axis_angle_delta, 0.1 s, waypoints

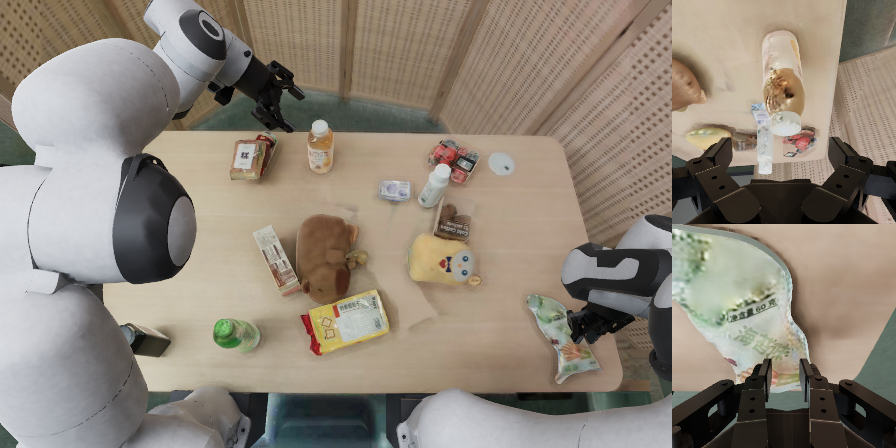R 204 -576 54, -48 -4 -88, 6 -100 1, 26. L 658 89 215, -10 -68 -73, 99 -15 1, 85. Camera 122 -16 900, 36 1 -93, 3 -100 1

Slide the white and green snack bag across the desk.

right position: 0.0 0.1 -0.1; rotation: 0.49 -0.48 0.73 0.4; gripper: 2.6
left position: 0.7 -0.5 0.0; rotation: -0.55 0.35 0.76 2.9; gripper: 8.5
